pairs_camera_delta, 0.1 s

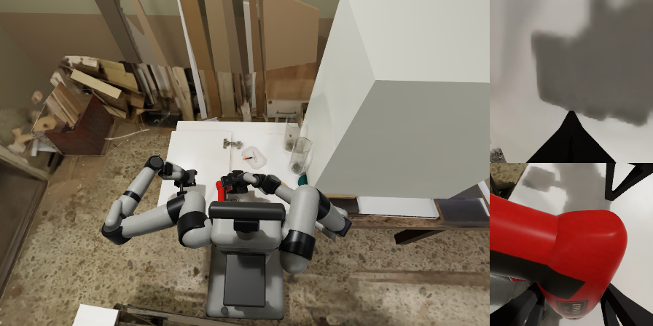R -81 111 1197, -71 35 61, -23 -93 27, 48. L -239 100 1258, 35 40 85, -94 17 31, 0. Camera 1196, 0 -46 -89

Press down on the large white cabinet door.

R: position x=-18 y=-1 z=-15 rotation rx=-3.4 ry=-5.0 rz=+7.3 grip=-45 | L: position x=-1 y=-2 z=+10 rotation rx=-0.4 ry=+0.0 rz=-0.8
